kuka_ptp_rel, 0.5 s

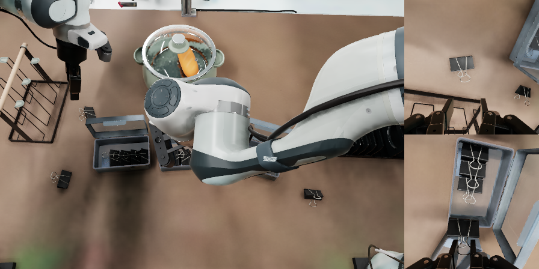R joints 40 27 25 -108 -34 119 -23, 334 -50 123, 20 -27 -94, 95 28 13, 20. L joints -6 33 -20 -98 14 103 39, 509 342 115, -38 21 -90, -89 -37 28, 41. Camera -8 2 863, 45 -4 -89, -2 -100 4

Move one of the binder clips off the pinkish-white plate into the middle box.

R: PTP_REL {A1 0.88, A2 3.90, A3 -1.25, A4 1.84, A5 -2.49, A6 2.23, A7 0.68}
R: GRIP(0.0)
